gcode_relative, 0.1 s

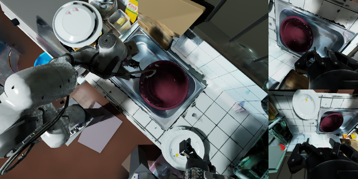R 352 -233 388, 50 0 -87, 0 100 0, 89. L 465 235 140, 14 -20 -97, -35 91 -24, 44. Camera 303 59 1082, 8 7 -99, 67 -74 0

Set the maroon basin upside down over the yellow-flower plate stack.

T2 G91 G1 X-2.6 Y-4.2 Z-6.7 A-3.3 B-1.1 C0.8 S44.6
